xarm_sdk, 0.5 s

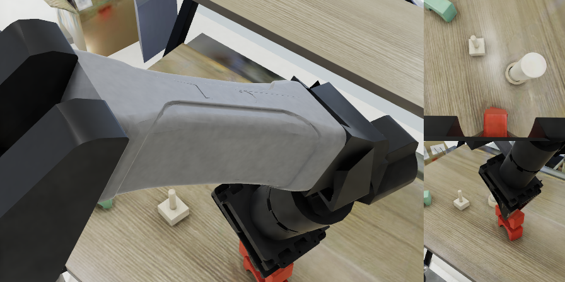R 254 -48 59, 12 45 -89, 97 -23 1, 26. Camera -18 -200 621, 49 42 -76, 65 -76 0
arm.set_servo_cartesian([253.6, -47.8, 58.9, 179.2, -27.5, 77.3])
arm.set_gripper_position(302)

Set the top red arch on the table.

arm.set_servo_cartesian([222.9, -14.6, 88.0, 178.7, -28.1, 72.1])
arm.set_gripper_position(189)
